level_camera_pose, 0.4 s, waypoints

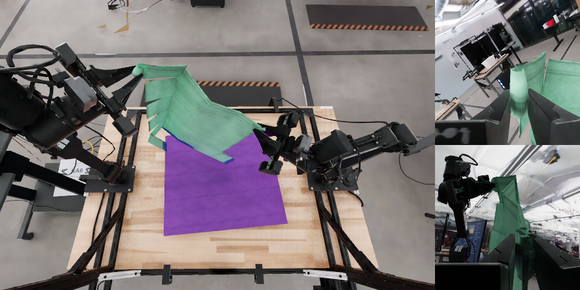R 101 452 253, -81 -50 31, 41 -11 90, 12. L -162 296 287, 74 -2 67, 57 53 -62, 12. Camera 928, -1 91 42, 100 1 0
R525613313419450531541489590012 L460574322574498567557553438012

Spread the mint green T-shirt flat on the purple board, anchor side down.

R528612309415455527536487592000 L460576316579500561553550432000
